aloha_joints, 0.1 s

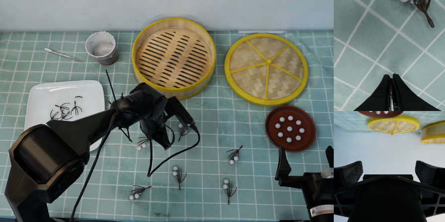R joints -1 -1 3 -3 18 2, 180 -295 167, 96 -1 -27, 0 100 -3, 99. L joints -40 112 -70 -3 52 16, 263 62 40, -2 2 -100, -82 -57 1, 2. Camera -1 0 855, 38 3 -92, 1 -100 -3
[-0.700, 1.953, -1.217, -0.060, 0.912, 0.287, 0.02, -0.020, -0.011, 0.056, -0.061, 0.306, 0.033, 1.00]

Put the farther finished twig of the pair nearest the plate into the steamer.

[-0.697, 1.942, -1.233, -0.055, 0.919, 0.300, 0.00, -0.020, -0.011, 0.056, -0.061, 0.306, 0.033, 1.00]
